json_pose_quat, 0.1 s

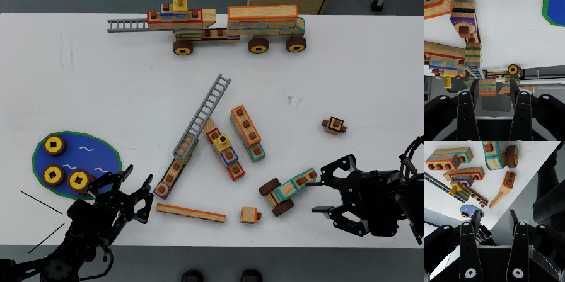R 270 -172 217, 8 62 -78, -94 -22 -27, 46. L 330 175 116, 77 -40 -50, 46 89 0, 45. Camera 166 21 1005, 26 0 -97, -1 -100 0
{"right": {"position": [0.270, -0.172, 0.217], "rotation": [0.290, -0.764, 0.555, 0.158], "gripper": 0.046}, "left": {"position": [0.330, 0.175, 0.116], "rotation": [0.485, 0.203, 0.842, -0.120], "gripper": 0.045}}

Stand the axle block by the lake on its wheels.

{"right": {"position": [0.269, -0.172, 0.217], "rotation": [0.289, -0.764, 0.555, 0.158], "gripper": 0.047}, "left": {"position": [0.316, 0.215, 0.137], "rotation": [0.486, 0.194, 0.845, -0.110], "gripper": 0.046}}
